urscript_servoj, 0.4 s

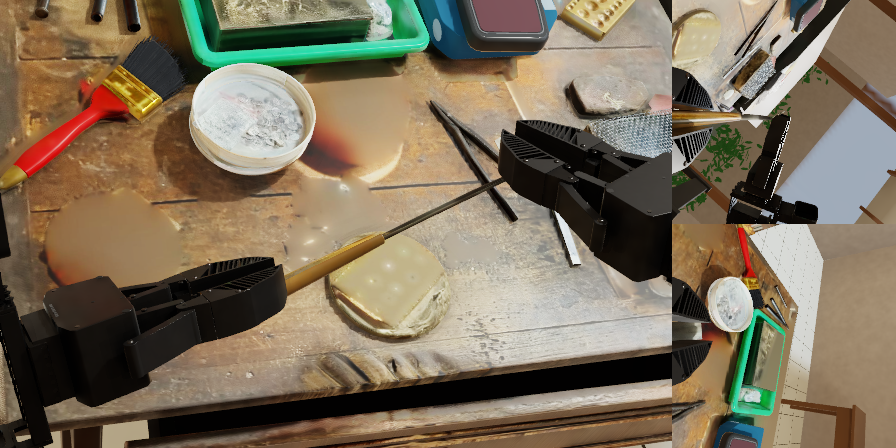R joints 59 -135 -54 -88 -105 7 18, 651 -94 193, 57 73 -38, 78 -63 -4, 14. L joints 89 114 64 -124 114 -26 -8, 503 60 142, 62 -79 4, -62 -46 64, 14. Camera 129 51 730, 60 -4 -80, 21 -96 20
servoj([1.0370, -2.3518, -0.9483, -1.5418, -1.8278, 0.1236, 0.3072]) # right
rq_move(216) # right
servoj([1.5529, 1.9821, 1.1088, -2.1721, 1.9825, -0.4468, -0.1450]) # left
rq_move(217) # left

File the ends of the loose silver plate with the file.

rq_move(233) # right
servoj([1.5935, 1.9904, 1.0969, -2.1601, 1.9716, -0.4924, -0.1793]) # left
rq_move(255) # left
